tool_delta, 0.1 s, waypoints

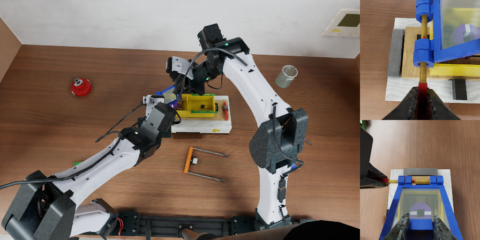R 6 623 430, -68 73 0, 1 0 100, 19. L -61 704 361, 2 70 71, 100 -2 -1, 7. Camera 836, 2 89 45, 100 -2 0

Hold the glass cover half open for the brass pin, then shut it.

R500500500500500501497 L503500503501500500493
